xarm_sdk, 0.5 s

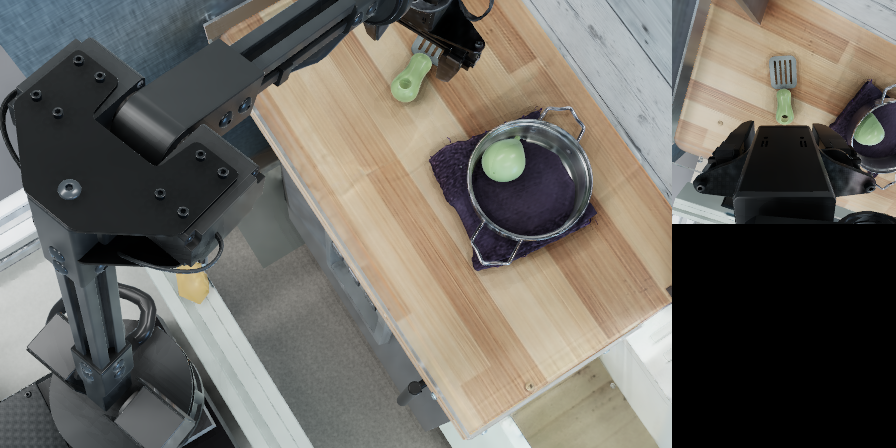R 308 119 88, 0 0 -100, 43 -90 0, 55. Camera 98 -118 770, 12 21 -97, 86 -51 0
arm.set_servo_cartesian([308.0, 119.1, 88.1, -180.0, -0.2, 25.4])
arm.set_gripper_position(830)

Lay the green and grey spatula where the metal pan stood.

finish()
